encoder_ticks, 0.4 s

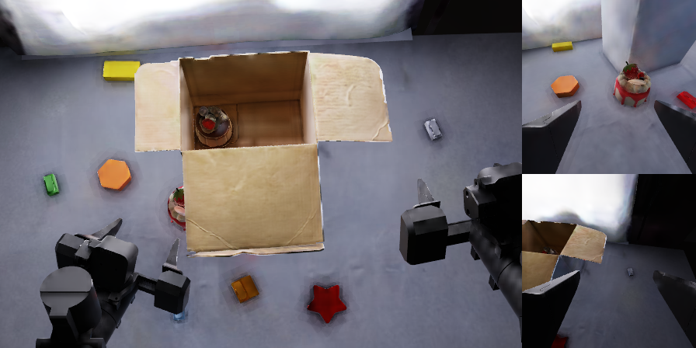R joints 1 86 78 -27 -5 -4, 449 -224 260, 81 11 -57, 13 -99 0, 86. L joints -3 104 42 31 17 9, 447 170 61, 80 -35 -49, -39 -92 1, 86. Camera 279 13 893, 29 -2 -96, -6 -100 0
2063,3027,2930,1746,1989,2004,86,2010,3231,2525,2404,2245,2153,86

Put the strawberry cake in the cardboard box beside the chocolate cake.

2063,3027,2930,1746,1989,2004,86,1983,3286,2546,2470,2252,2122,86
